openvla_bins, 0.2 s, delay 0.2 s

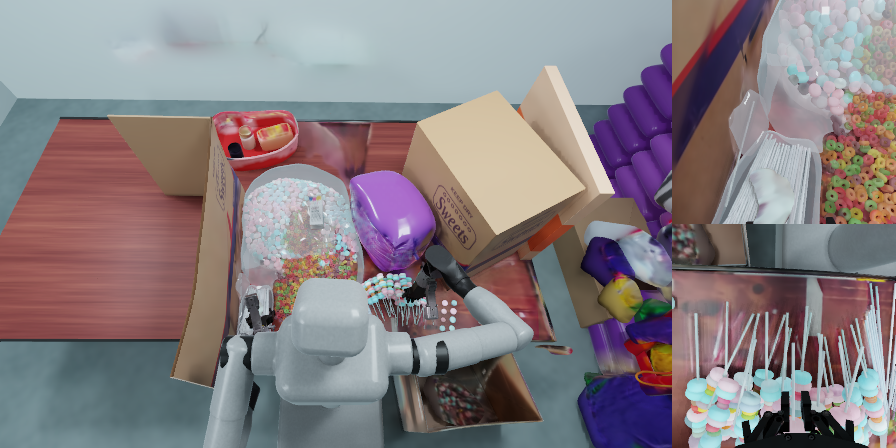R 293 297 1390, -18 64 75, -98 -6 -18, 11. L -290 347 1357, -22 -24 94, 96 -25 16, 70. Camera 1467, 2 -48 -87

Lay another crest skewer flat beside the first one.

125 132 137 129 128 127 43 128 128 128 128 128 128 254
